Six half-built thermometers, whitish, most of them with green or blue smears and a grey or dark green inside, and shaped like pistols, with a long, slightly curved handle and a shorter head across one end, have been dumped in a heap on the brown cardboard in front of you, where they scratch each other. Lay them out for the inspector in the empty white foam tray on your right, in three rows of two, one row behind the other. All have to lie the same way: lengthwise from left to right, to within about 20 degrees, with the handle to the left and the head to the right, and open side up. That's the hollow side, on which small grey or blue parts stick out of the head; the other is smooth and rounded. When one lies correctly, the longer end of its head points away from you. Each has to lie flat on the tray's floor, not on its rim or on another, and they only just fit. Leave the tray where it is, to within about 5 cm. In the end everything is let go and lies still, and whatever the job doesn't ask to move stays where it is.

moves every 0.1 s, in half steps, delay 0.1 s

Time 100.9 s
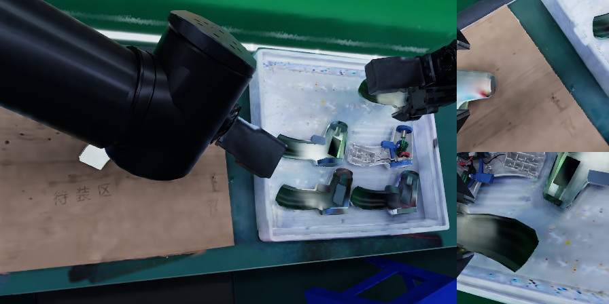C567 R636650317523597505487498599050e673570256 L532652294513598515456519412063e458558275

R515504503496500493490 L503508495499500506500
R513504503499500494490 L502506498499500506500
R509504504499500494490 L502504498
R509504502 L501504496499498504500
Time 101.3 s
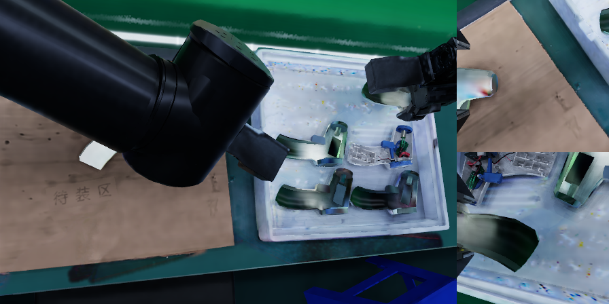C567 R639650317528596503487500599050e673570257 L532653293508598516455518413063e462559277

R509504502499500496490 L500506498501498506500
R511504502499500494490 L502504498
R506504501 L502504498
Le507496505
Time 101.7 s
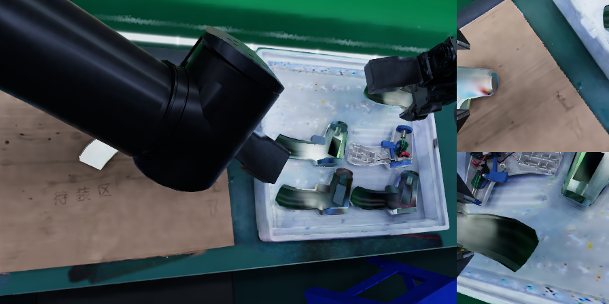C567 R641651317530595503488501599050e673571258 L532654293506598516455517412063e464559278

Le507494505
hold
hold
hold
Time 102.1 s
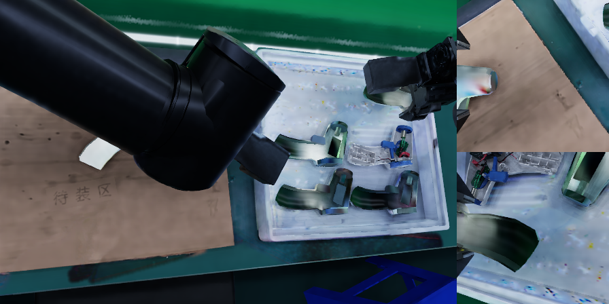C567 R641651318531595503487501599050e672571258 L532654293506599516455517412063e464559278

hold
hold
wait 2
R500526498496498499490 L499530504499500504495
R500552498491496498490 L498558509499500504495
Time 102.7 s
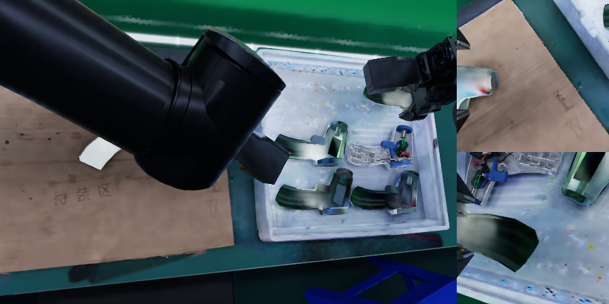C567 R641652318531595502487502599050e672571258 L532655294505599516455517412063e465559278

R499548494491498498490 L497554503
R499544496 L496548501
R498550498 L501550506
R499546494 L500548502
